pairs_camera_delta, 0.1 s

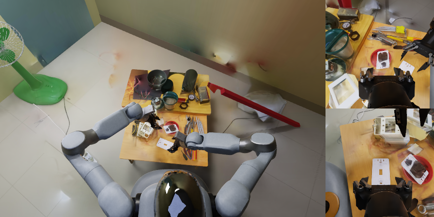R 49 253 1354, -45 24 86, 40 -81 43, 84. L -16 107 1322, 50 32 80, 21 86 -47, 66. Camera 1352, -1 -48 -88

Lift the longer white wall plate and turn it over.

R: position x=-13 y=+4 z=+18 rotation rx=+0.1 ry=+0.1 rz=+0.0 grip=+1 | L: position x=+0 y=+0 z=+0 rotation rx=+0.1 ry=+0.0 rz=+0.0 grip=-1
